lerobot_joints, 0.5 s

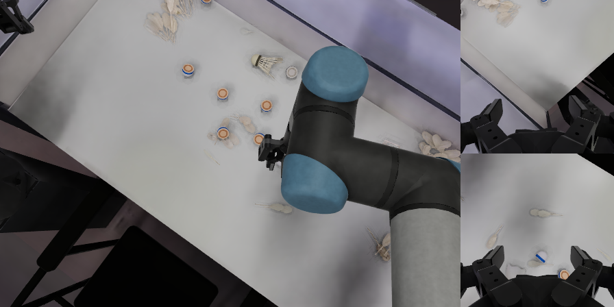R joints -159 -77 105 -102 -93 170, 398 -109 141, -22 -14 -97, -53 85 0, 85. L joints -205 -116 116 -89 -90 17, 329 391 305, -1 1 -100, -67 -74 0, 85. Camera 244 -69 865, 14 10 -99, 58 -81 0
{"right_j1.pos": -158.9, "right_j2.pos": -77.3, "right_j3.pos": 104.6, "right_j4.pos": -102.3, "right_j5.pos": -92.6, "right_j6.pos": 169.8, "right_grip.pos": 100, "left_j1.pos": -205.0, "left_j2.pos": -116.1, "left_j3.pos": 115.8, "left_j4.pos": -88.8, "left_j5.pos": -89.8, "left_j6.pos": 17.3, "left_grip.pos": 100}

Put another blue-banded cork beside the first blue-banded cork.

{"right_j1.pos": -159.3, "right_j2.pos": -78.7, "right_j3.pos": 104.9, "right_j4.pos": -101.5, "right_j5.pos": -92.8, "right_j6.pos": 169.4, "right_grip.pos": 100, "left_j1.pos": -205.0, "left_j2.pos": -116.1, "left_j3.pos": 115.8, "left_j4.pos": -88.8, "left_j5.pos": -89.8, "left_j6.pos": 17.3, "left_grip.pos": 100}
